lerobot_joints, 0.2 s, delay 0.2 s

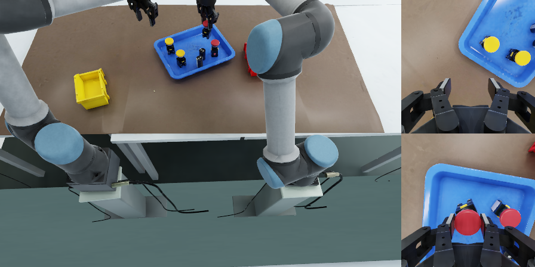R joints -160 -57 65 -98 -90 75, 633 -49 123, 0 0 -100, -82 -57 0, 37. L joints -214 -75 95 -110 -90 -1, 556 206 205, -1 0 -100, -53 -85 1, 56. Camera -297 -1 865, 44 -1 -90, -2 -100 0
{"right_j1.pos": -160.4, "right_j2.pos": -56.8, "right_j3.pos": 65.0, "right_j4.pos": -98.2, "right_j5.pos": -89.9, "right_j6.pos": 74.7, "right_grip.pos": 44, "left_j1.pos": -213.6, "left_j2.pos": -74.7, "left_j3.pos": 94.9, "left_j4.pos": -110.1, "left_j5.pos": -90.2, "left_j6.pos": -1.3, "left_grip.pos": 66}

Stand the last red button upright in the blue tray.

{"right_j1.pos": -160.5, "right_j2.pos": -55.8, "right_j3.pos": 69.1, "right_j4.pos": -103.1, "right_j5.pos": -89.9, "right_j6.pos": 74.7, "right_grip.pos": 0, "left_j1.pos": -213.6, "left_j2.pos": -74.7, "left_j3.pos": 94.9, "left_j4.pos": -110.1, "left_j5.pos": -90.2, "left_j6.pos": -1.3, "left_grip.pos": 66}
